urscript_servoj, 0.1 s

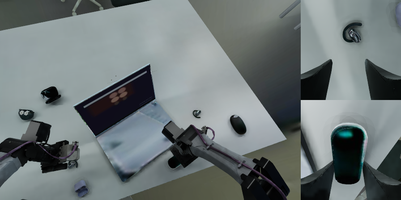R joints 45 112 78 -61 10 98, 237 -154 32, 6 -17 -98, -80 -60 6, 46. L joints -8 73 47 -58 19 72, 200 346 74, 6 -34 -94, -99 -17 0, 55. Camera 64 -19 895, 47 0 -88, 4 -100 1
servoj([0.7857, 1.9533, 1.3646, -1.0625, 0.1682, 1.7102]) # right
rq_move(120) # right
servoj([-0.1394, 1.2717, 0.8191, -1.0042, 0.3397, 1.2480]) # left
rq_move(94) # left

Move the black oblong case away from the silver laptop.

servoj([0.7016, 1.8735, 1.3244, -1.0414, 0.1774, 1.5902]) # right
rq_move(139) # right
rq_move(93) # left
